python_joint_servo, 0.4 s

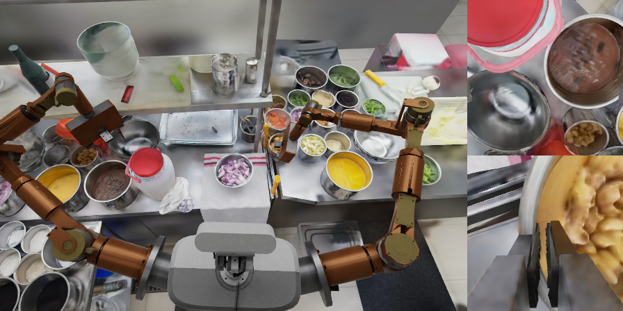R joints 1 57 -4 -87 96 64 -14, 515 -207 94, 7 16 -99, 98 -20 3, 2. L joints -14 22 -21 -106 -122 107 72, 389 462 338, -10 -10 -99, -72 70 0, 83. Camera -134 -2 1154, 51 1 -86, 3 -100 0
right.servo_j([0.011, 0.987, -0.076, -1.516, 1.683, 1.125, -0.238])
right.gripper.move(0.002)
left.servo_j([-0.238, 0.390, -0.371, -1.852, -2.123, 1.876, 1.259])
left.gripper.move(0.083)

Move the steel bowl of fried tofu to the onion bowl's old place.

right.servo_j([0.022, 0.969, -0.079, -1.548, 1.684, 1.122, -0.218])
right.gripper.move(0.000)
left.servo_j([-0.235, 0.392, -0.371, -1.860, -2.120, 1.868, 1.258])
left.gripper.move(0.084)
